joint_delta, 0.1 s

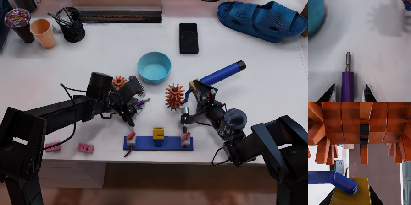R joints 19 123 44 81 -10 -91, 465 -91 92, 85 53 -1, 1 1 100, 34. L joints -17 117 66 -3 28 34, 433 98 11, 36 -60 -71, -86 -51 0, 29. Camera 17 -3 843, 46 5 -89, 5 -100 -3

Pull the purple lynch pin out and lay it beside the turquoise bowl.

R500500500500500500489 L499496501496494497501
